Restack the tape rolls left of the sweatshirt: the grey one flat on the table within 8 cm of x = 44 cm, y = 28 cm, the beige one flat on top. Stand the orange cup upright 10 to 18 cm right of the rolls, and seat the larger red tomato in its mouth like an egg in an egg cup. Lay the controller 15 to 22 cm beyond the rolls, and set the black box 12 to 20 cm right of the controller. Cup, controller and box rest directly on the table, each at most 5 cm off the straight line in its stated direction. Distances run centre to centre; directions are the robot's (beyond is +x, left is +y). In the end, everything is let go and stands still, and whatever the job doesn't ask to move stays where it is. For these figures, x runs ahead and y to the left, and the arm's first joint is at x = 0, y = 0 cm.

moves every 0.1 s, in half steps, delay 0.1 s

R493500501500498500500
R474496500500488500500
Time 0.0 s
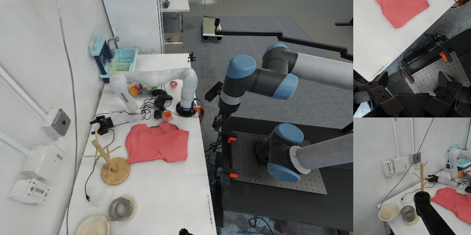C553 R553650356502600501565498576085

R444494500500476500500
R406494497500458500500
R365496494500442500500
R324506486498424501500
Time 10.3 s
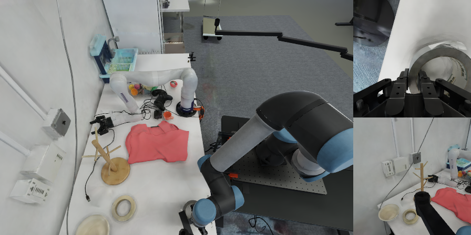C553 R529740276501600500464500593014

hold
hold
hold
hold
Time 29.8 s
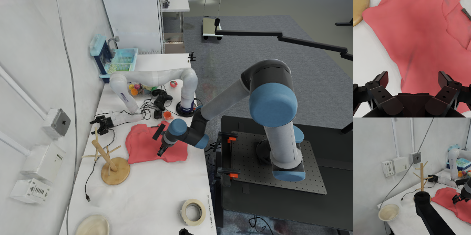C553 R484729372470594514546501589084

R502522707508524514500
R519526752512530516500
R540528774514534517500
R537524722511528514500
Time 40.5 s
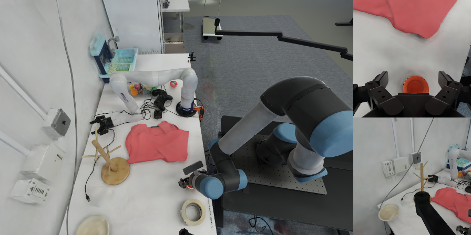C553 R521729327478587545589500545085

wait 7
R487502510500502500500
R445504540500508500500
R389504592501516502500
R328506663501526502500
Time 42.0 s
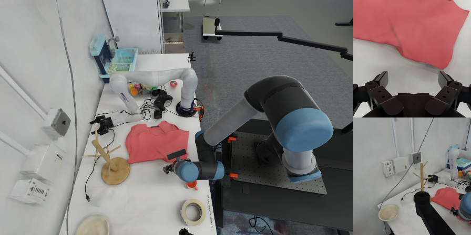C553 R500730347482586547594500535085

R383506694503522500500
R367510772504530502500
R403508716503522500500
R401512789504528502500
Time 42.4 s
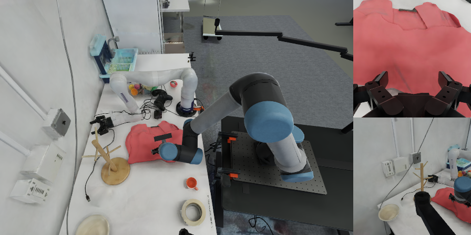C553 R484731373487586550597500525085

R431508727503522500500
R437512786503526500500
R459508720503520500500
R470510757504524499500
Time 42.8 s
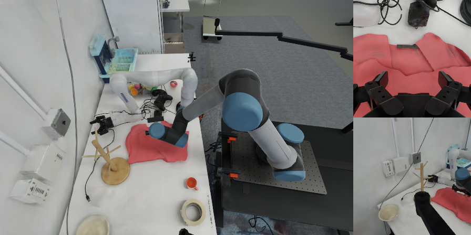C553 R474733403492585552599500515085

R485510756504522499500
R491508703503518500500
R498506666502514499500
R501504608502510499500
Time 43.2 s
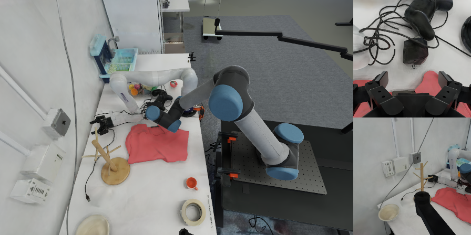C553 R471734429496584554600500507085

R501502566
R500500536
R499500518
R500498510
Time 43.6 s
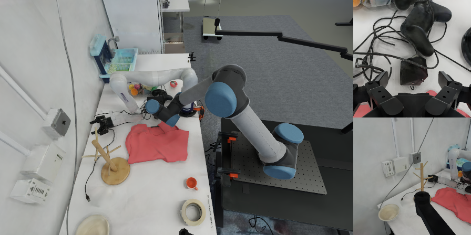C553 R471734441499584554600500503085

R499498506
hold
hold
hold
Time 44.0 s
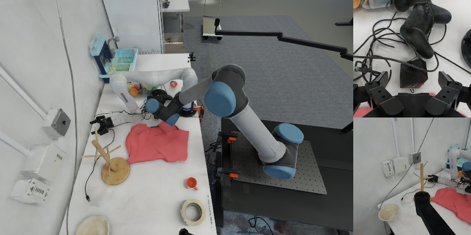C553 R471734443499584554600500502085

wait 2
R500512500
R501524504
R499534508
R499542511
R499534511
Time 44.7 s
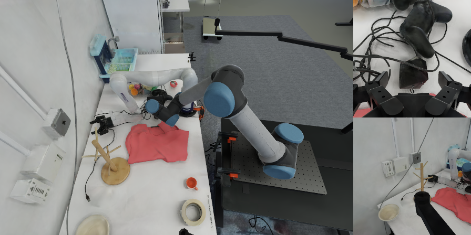C553 R471736443499584554600499502085

R500536513
R500538513
R498542514
R500544516
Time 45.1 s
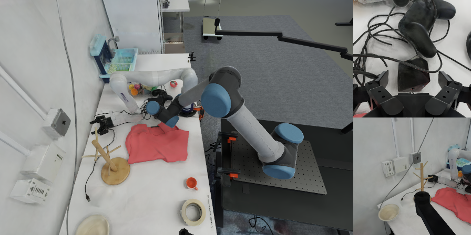C553 R471741444499584554600499502085

R500536513
R499530511
R499522508
R499516506
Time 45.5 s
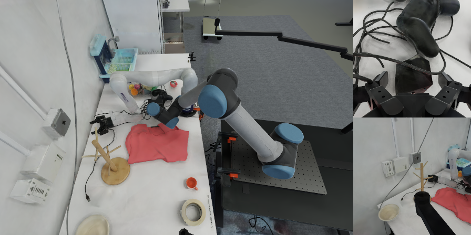C553 R471745446499584554600499502085

R498510504
R500506503500500503460
R500504503500500503460
R500502503500500503460
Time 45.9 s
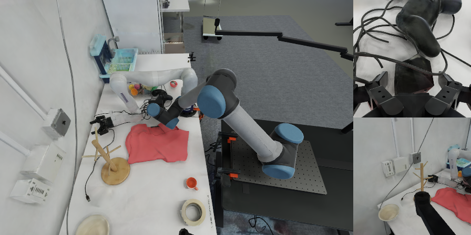C553 R471747446499584554600499502085

hold
R500504500500500500460
R502504499499500498460
R502482499499500498460
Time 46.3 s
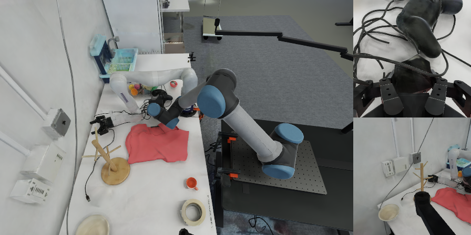C553 R471747447498584554600501502053

R502462499499500498460
R517428469499482498460
R529396439500466500490
R528406442500466500490
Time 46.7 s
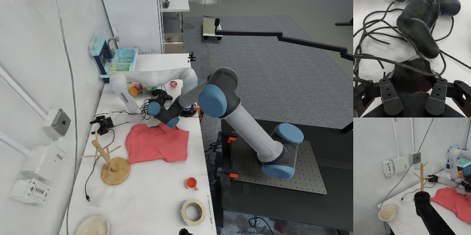C553 R472744446498584554600500504053

R521428453501474502490
R511452469501484502490
R504472482501492502490
R500482490
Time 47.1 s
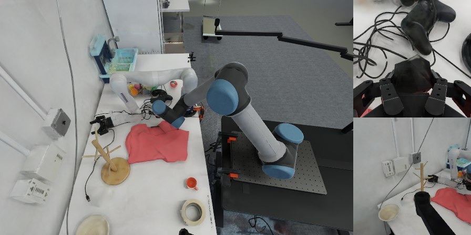C553 R475735440492584553599500516053

R498486494
R498490497
R499492498
R499496498
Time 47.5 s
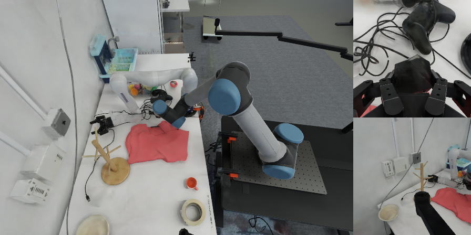C553 R475734439491584553599500517053

hold
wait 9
R491504476500496500490
R472510405500484500490
R448518304500468500490
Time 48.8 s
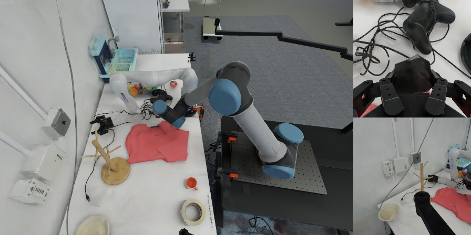C553 R475733439491584553599500517053

R436526189500450500490
R448524223500456500490
R466518288500466500490
R479518234500458500490
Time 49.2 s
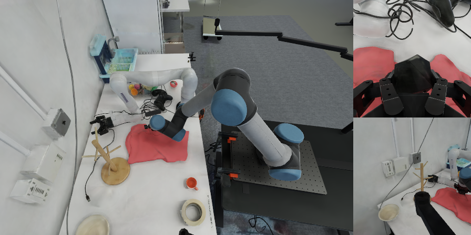C553 R468736410482584551595500532053

R489512298500468500490
R503518205500452500490
R509512265500462500490
R530516202501452502490
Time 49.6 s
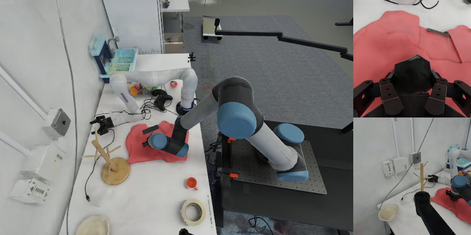C553 R466739382475584548588500547053

R529510271501462502490
R550512237501456502490
R544506303501466502490
R555506294500466500490
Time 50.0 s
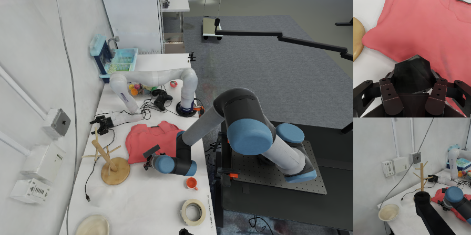C553 R469741352467584543579499562053

R552504330498470501490
R539500375498478501490
R528498419498486501490
R515496455500492503490
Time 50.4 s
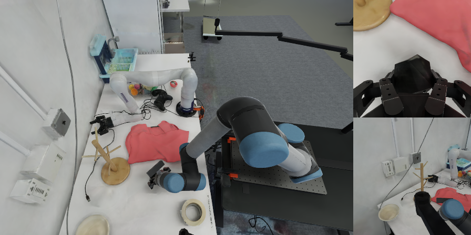C553 R475742331462584538571499571053

R507494477
R504494489
R502494493
R502496496
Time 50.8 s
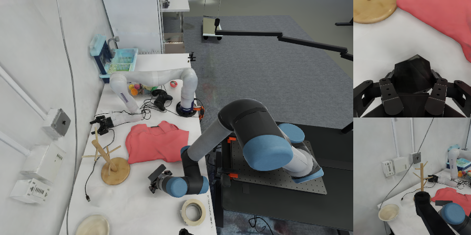C553 R476742327461584537569500573053

R502496499
hold
hold
hold
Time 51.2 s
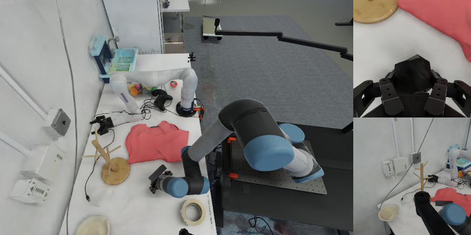C553 R476742326460584537569500573053

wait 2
R498514501
R498526501
R498530501
R498532501
R498528501
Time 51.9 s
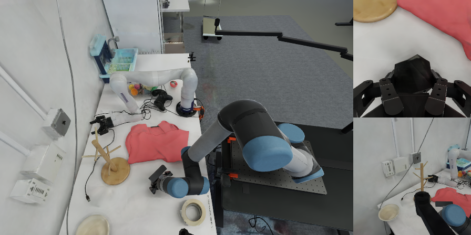C553 R476743326460584537569500573053

R498522501
R498516501
R498512501500500497525
R498510501500500497525
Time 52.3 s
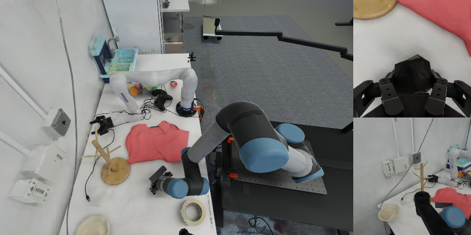C553 R476746326460584537569500573053

R498508501500500497525
R498506501500500500525
R501492502500500500529
R501478502500500500514
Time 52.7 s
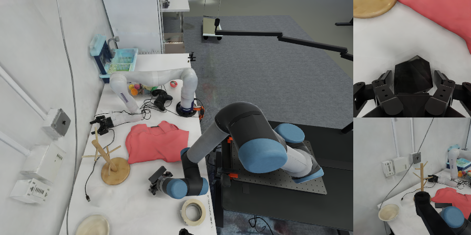C553 R476747327461584537569500573074

R500458500500500500507
R502442499500500500507
R524420534503506500500
R547404567504512502500
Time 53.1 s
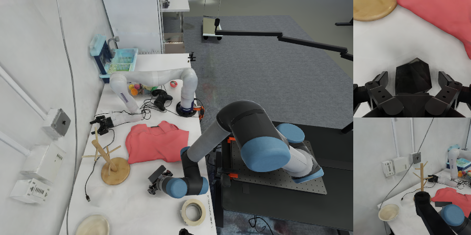C553 R476743327461584538569500573085

R569392601507518502500
R582386621507522502500
R569410598507518502500
R573408603507520502500
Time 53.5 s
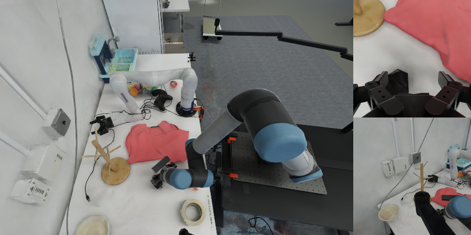C553 R482732337463583542573498568085

R577406608507520502500
R562424586505516503500
R547444563504512502500
R530466535501508502500
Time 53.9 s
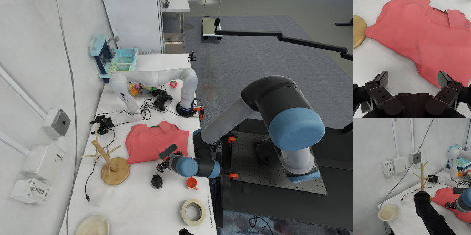C553 R490722349466581547578497562085

R516480518
R511488507
R507492502
R506494501
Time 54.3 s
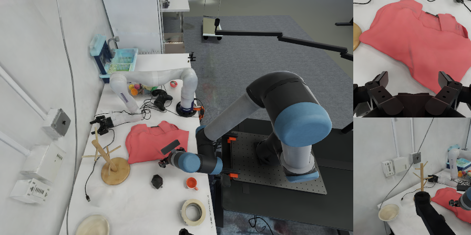C553 R493719352466581548580497560085

R503496500
hold
hold
hold
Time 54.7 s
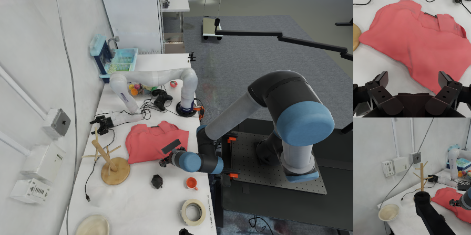C553 R493718352467581548580498560085

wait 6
R489504511503502500500
R463506550504514502500
R427510611508528504500
R392516684514548505500
R367524762518564506500
R393520726517556505500
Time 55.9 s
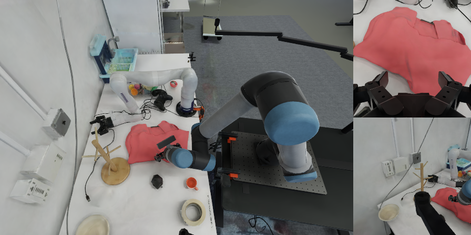C553 R486719363471579554586497552085

R395526778521564507500
R429520711517548505500
R433528768519560505500
R455522708515546503500
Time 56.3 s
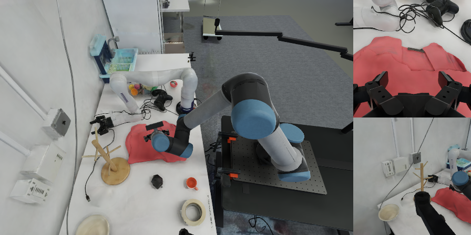C553 R472722393483574565596496529085

R462530769519558505500
R478524708515544503500
R490530759518554504500
R499524699515540503500
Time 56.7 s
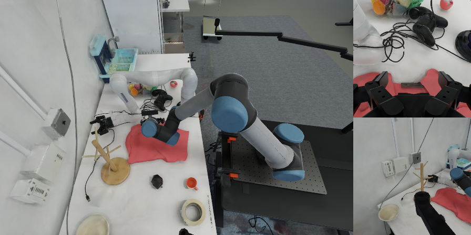C553 R467725421497569572600497508085

R514530738518548504500
R529532751520550502500
R528526704517542502500
R537526692516540500500
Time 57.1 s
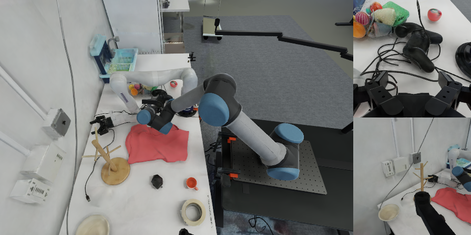C553 R468729449510564576599498488085

R532520648513530500500
R525514603508522501500
R518508565506514501500
R512506534503508500500
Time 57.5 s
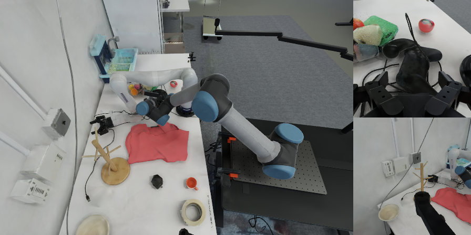C553 R471731468521559578597500475085

R506502518
R505502509
R504502505
hold
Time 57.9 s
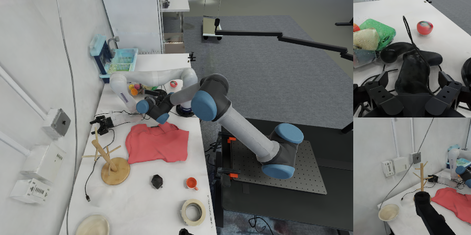C553 R472731471522559578596500472085

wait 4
R501510504
R503520510
R505530516
R504534522500502500500
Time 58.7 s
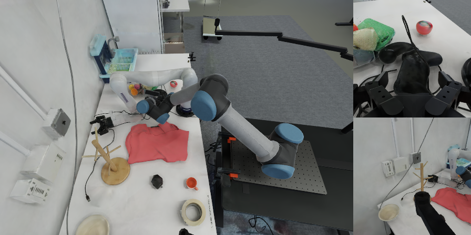C553 R473732472523559578596500472085

R504534522
R506536523
R506538523500504500500
R507538525
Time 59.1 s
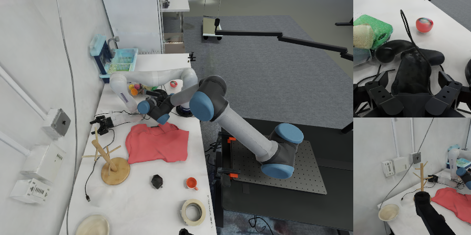C553 R473737474524559577596500471085

R505540526
R506536523500504500500
R504530522
R504524518
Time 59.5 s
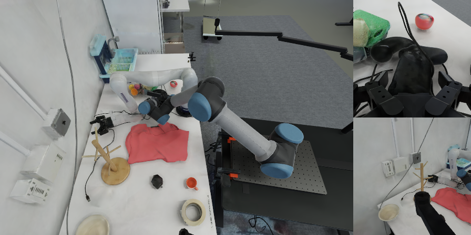C553 R474742477525559577595499470085

R503514513
R501508507
R501504504501500502460
R500504503501500502460
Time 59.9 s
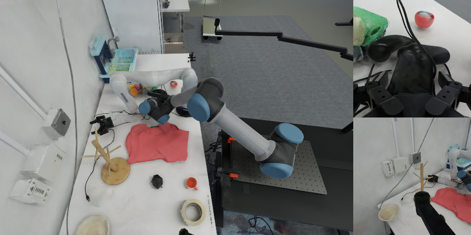C553 R475744479526559577595499469085

R498502501501500502460
hold
R500502500500500500460
R500502500498500501460
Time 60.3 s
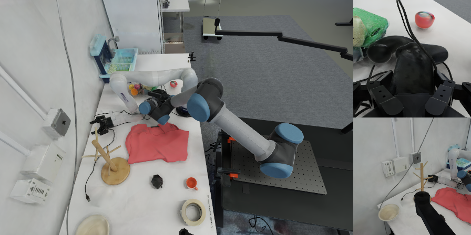C553 R475744479525558577595500469069

R500482500498500501460
R500462500500500500460
R495434461500482500490
R487412421500466500490
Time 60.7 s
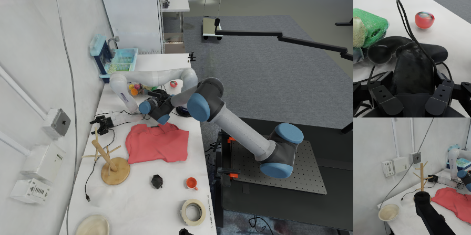C553 R475743479525559577595500469069

R481396385500450500490
R476386359500440500490
R480408384500450500490
R479406379500448500490
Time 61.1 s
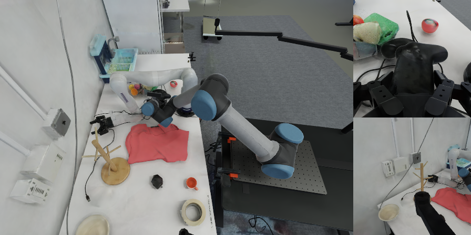C553 R473733468512559580599499486069

R478404372501446502490
R482422400501456502490
R486440424501468502490
R491460453501480502490
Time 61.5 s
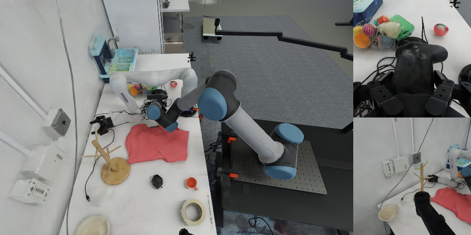C553 R471723455496559581600499506069

R495476474501490502490
R496484485
R497488492
R496490495
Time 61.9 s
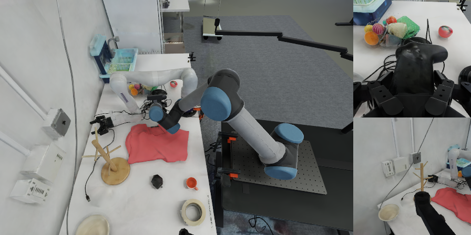C553 R470721451491559580599499512069

R498492497
R500496500
hold
hold
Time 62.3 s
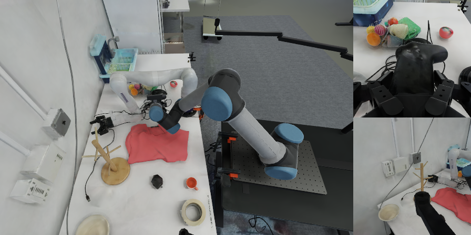C553 R470719450490558580599500513069

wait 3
R493504485499498498490
R471508437499490498490
R443514362499478498490
R414522270500462500490
R427520293500466500490
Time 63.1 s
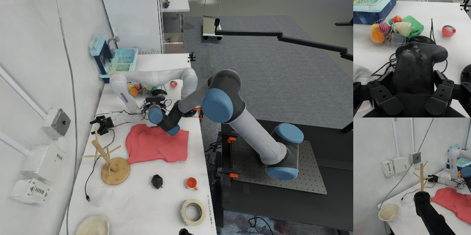C553 R467719443487559580599500516069

R420528222500456500490
R442524284500466500490
R443530207499454498490
R459526270499464498490
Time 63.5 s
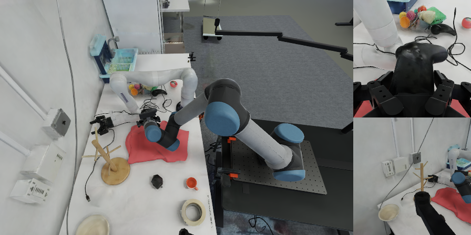C553 R457721415474558577595500532069

R468532187499452498490
R480528254499462498490
R495534173500450500490
R504528245500460500490
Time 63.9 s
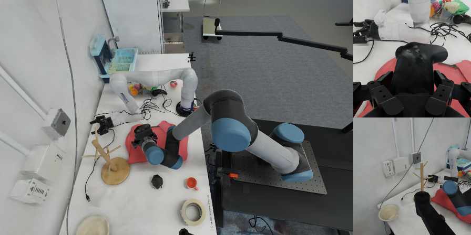C553 R452724382461559571588500548069

R527534174502448499490
R528528247502460499490
R556532189502450499490
R550526262502462499490
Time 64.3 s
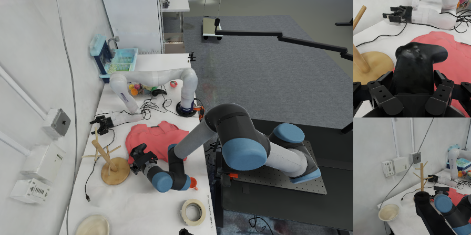C553 R454727348448559562577501563069

R577528216500454497490
R566524286500464497490
R590526254500458497490
R606528249500456500490
